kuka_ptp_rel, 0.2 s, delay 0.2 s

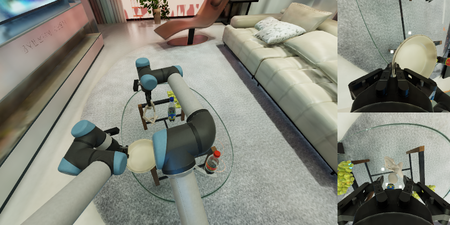R joints -165 -38 36 -88 -90 -77, 768 88 203, 0 -1 -100, 100 2 0, 62. L joints -192 -96 130 -129 -109 -13, 401 219 156, 1 -33 -94, 0 -94 33, 8. Camera 65 -13 850, 67 -3 -74, -7 -100 -3

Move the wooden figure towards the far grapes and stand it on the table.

R: PTP_REL {A1 -0.45, A2 -4.98, A3 5.31, A4 -0.29, A5 0.00, A6 -0.45}
R: GRIP(85.0)
L: GRIP(0.0)
